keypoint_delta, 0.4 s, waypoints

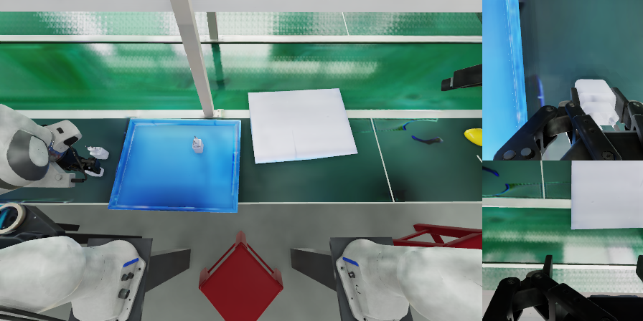R 433 314 277, -1 88 47, -100 0 -3, 88. L -512 673 222, 0 100 -1, -100 0 2, 39. Camera 713, 0 93 36, 100 0 0

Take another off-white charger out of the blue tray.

L498501500473501504532500502
